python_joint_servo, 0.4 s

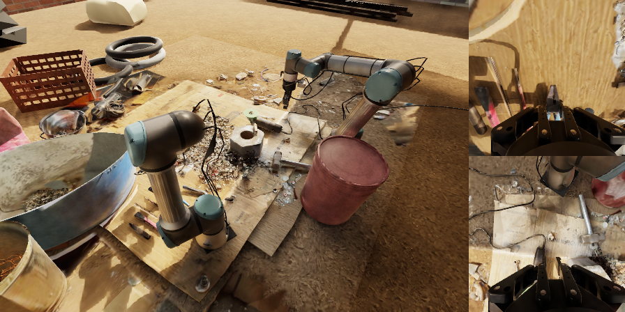R joints 94 -106 117 -101 -90 -28, 357 -289 238, 0 0 -100, -54 84 0, 24. L joints 86 -86 133 -117 -97 160, 312 531 22, -34 -11 -94, 31 -95 0, 29. Camera -548 702 1042, 60 -41 -68, -56 -83 0
right.servo_j([1.645, -1.850, 2.041, -1.763, -1.573, -0.496])
right.gripper.move(0.024)
left.servo_j([1.509, -1.494, 2.314, -2.050, -1.697, 2.789])
left.gripper.move(0.029)

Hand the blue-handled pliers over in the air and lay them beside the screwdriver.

right.servo_j([1.571, -1.848, 2.043, -1.763, -1.574, -0.571])
left.servo_j([1.513, -1.486, 2.314, -2.053, -1.700, 2.789])
left.gripper.move(0.040)
